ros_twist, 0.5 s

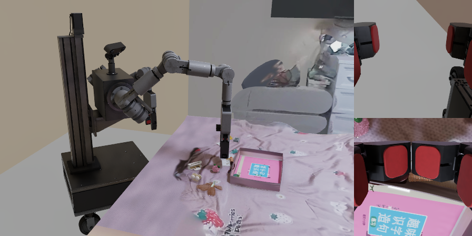R 484 -656 38, 0 0 -100, 50 87 0, 1. L 465 425 -160, 2 -1 -100, -3 -100 1, 106. Base. Head -52 38. Camera -403 -2050 859, 38 86 -34, 91 -41 0

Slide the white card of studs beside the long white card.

right_twist: {linear: {x: 0.003, y: -0.004, z: -0.045}, angular: {x: 0.00, y: 0.00, z: 0.00}}
right_gripper: {position: 0.000}
left_twist: {linear: {x: 0.000, y: 0.000, z: 0.000}, angular: {x: 0.00, y: 0.00, z: 0.00}}
left_gripper: {position: 0.106}
cmd_vel: {linear: {x: 0.000, y: 0.000}, angular: {z: 0.000}}
head: {pan: 0.00, tilt: 0.00}
